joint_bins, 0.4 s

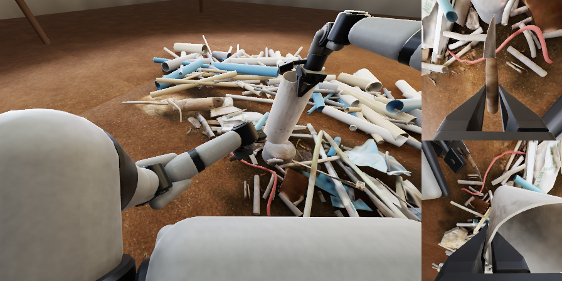R joints -76 36 -56 -61 -6 21 -91, 601 -271 457, -6 5 -100, 99 -13 -7, 5. L joints -25 6 -54 -98 -19 79 -35, 505 -69 220, 28 -19 -94, -89 -42 -18, 24. Torso joints 41. Base. Camera 63 62 762, 69 0 -72, 0 -100 1

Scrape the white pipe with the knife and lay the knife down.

135 121 118 152 134 139 145 0 157 147 165 145 144 112 120 0 128 128 128 128
